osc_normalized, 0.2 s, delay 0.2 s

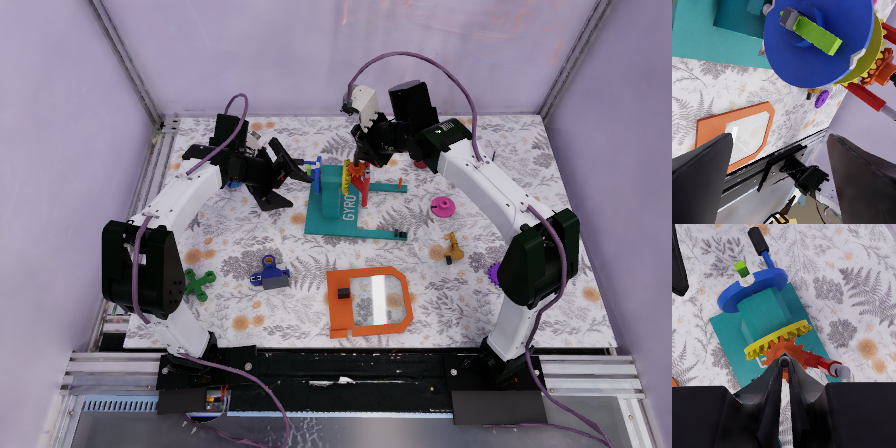R 409 -18 255, 46 69 -56, 86 -50 9, 7. L 359 120 185, 36 -61 -71, 35 -61 71, 70. Camera -194 15 965, 51 2 -86, 1 -100 -1

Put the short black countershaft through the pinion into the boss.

[0.002, -0.004, -0.023, 0.018, -0.004, -0.023, 1.00, 0.000, 0.000, 0.000, 0.000, 0.000, 0.000, -0.66]
